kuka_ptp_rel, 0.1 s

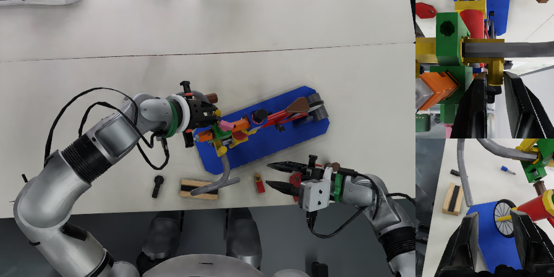R joints -35 -106 57 -13 56 -43 45, 210 -125 178, 18 90 -41, 92 0 39, 27. L joints -124 55 -103 5 82 -33 32, 319 -9 217, 20 -68 -71, 96 29 -1, 12. Camera 176 -7 862, 15 2 -99, 3 -100 -1

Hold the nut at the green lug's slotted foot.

R: PTP_REL {A1 -0.32, A2 -0.08, A3 -0.36, A4 1.03, A5 -2.86, A6 -0.70, A7 0.93}
R: GRIP(27.6)
L: GRIP(0.0)
